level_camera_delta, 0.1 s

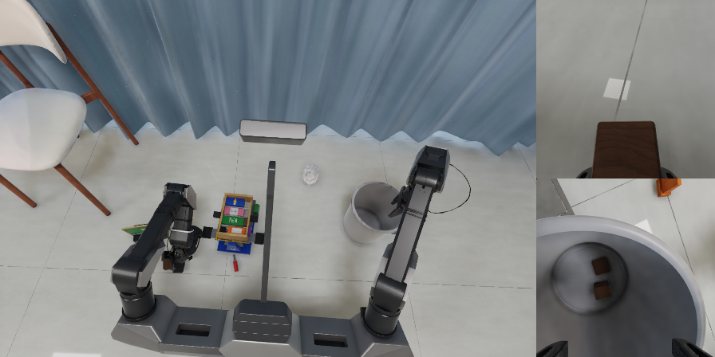R 504 998 430, -27 96 -8, -44 -19 -88, 65. L -389 1227 265, -54 83 -13, -17 4 98, 37. Camera 1284, 2 87 49, 100 -2 0

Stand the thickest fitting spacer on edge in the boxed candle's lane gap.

R500500500500500500501 L525481534501500488463
